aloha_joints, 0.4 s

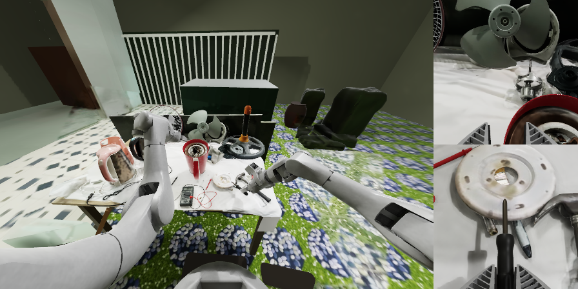R joints -19 -49 -42 -105 55 -65 2, 564 -132 63, 39 33 -86, 64 -77 -1, 17. L joints 13 -9 -11 -95 63 75 -65, 754 238 290, 75 -18 -64, -15 -98 9, 32. Base. Camera 48 25 711, 84 0 -54, 0 -100 0
[0.220, -0.157, -0.184, -1.660, 1.092, 1.301, -1.141, 0.26, -0.332, -0.847, -0.741, -1.839, 0.951, -1.131, 0.029, 0.14, 0.000, 0.000, 0.000]

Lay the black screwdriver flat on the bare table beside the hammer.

[0.220, -0.157, -0.184, -1.660, 1.093, 1.301, -1.141, 0.28, -0.386, -0.952, -0.732, -1.944, 1.129, -1.135, -0.129, 0.09, 0.000, 0.000, 0.000]
